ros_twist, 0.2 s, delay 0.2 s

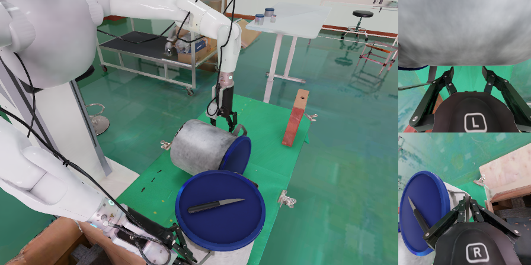R 659 -222 204, 59 31 -75, -11 -89 -45, 10. L 450 336 160, 2 -3 -100, -100 6 -2, 80. Camera 817 -427 841, -42 65 -64, 84 54 0

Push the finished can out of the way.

right_twist: {linear: {x: 0.012, y: -0.021, z: -0.009}, angular: {x: -0.01, y: -0.01, z: -0.03}}
right_gripper: {position: 0.000}
left_twist: {linear: {x: 0.005, y: -0.053, z: -0.001}, angular: {x: -0.01, y: -0.01, z: -0.15}}
left_gripper: {position: 0.080}
